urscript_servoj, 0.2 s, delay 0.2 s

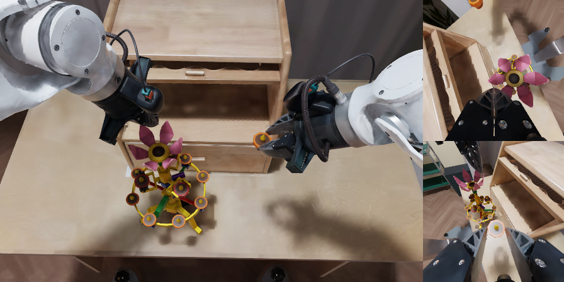R joints 47 -15 -32 -116 75 50 43, 394 -143 366, 27 58 -77, 91 -42 -1, 34. L joints -34 -49 18 -98 -37 25 -69, 436 60 372, 18 -30 -94, -88 39 -29, 0. Camera 94 -45 861, 52 -1 -85, -1 -100 0
servoj([0.8206, -0.2693, -0.5631, -2.0250, 1.3049, 0.8673, 0.7423]) # right
rq_move(157) # right
servoj([-0.6007, -0.8511, 0.3220, -1.7180, -0.6540, 0.4446, -1.2069]) # left
rq_move(255) # left

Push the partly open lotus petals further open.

rq_move(255) # right
servoj([-0.5785, -0.8729, 0.3233, -1.7196, -0.6548, 0.4562, -1.1775]) # left
